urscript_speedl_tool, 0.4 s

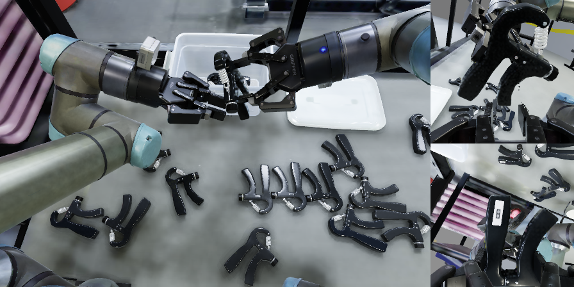R 27 364 321, -93 36 2, 11 34 -93, 61. L 0 419 304, 94 27 -20, -13 -27 -96, 35. Camera 765, -2 88 48, 100 2 0

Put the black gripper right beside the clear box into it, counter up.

speedl(in_tool([0.003, -0.004, -0.014, -0.03, 0.01, 0.01]), a=5) # right
rq_move(195) # right
speedl(in_tool([0.005, 0.003, -0.013, 0.00, 0.00, 0.00]), a=5) # left
rq_move(153) # left
